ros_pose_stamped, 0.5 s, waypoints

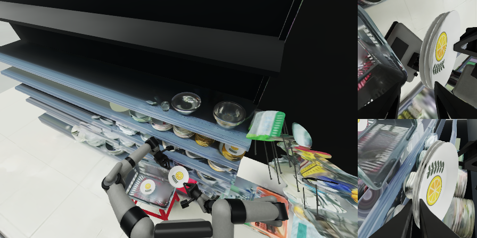R 312 -26 -36, 71 62 -32, 24 21 95, 8. L 412 82 14, -38 -47 -80, -65 -48 59, 39. Camera -98 -1 996, 69 -1 -72, -4 -100 -3
right_pose: {position: {x: 0.3121, y: -0.0263, z: -0.0358}, orientation: {x: 0.337, y: 0.739, z: 0.531, w: 0.241}}
right_gripper: {position: 0.0076}
left_pose: {position: {x: 0.4124, y: 0.0818, z: 0.0140}, orientation: {x: 0.856, y: -0.407, z: -0.076, w: 0.310}}
left_gripper: {position: 0.0395}

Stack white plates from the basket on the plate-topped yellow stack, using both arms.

right_pose: {position: {x: 0.3119, y: -0.1305, z: 0.0340}, orientation: {x: 0.473, y: 0.693, z: 0.460, w: 0.290}}
right_gripper: {position: 0.0000}
left_pose: {position: {x: 0.4084, y: 0.1052, z: 0.0345}, orientation: {x: 0.860, y: -0.402, z: -0.075, w: 0.305}}
left_gripper: {position: 0.0408}
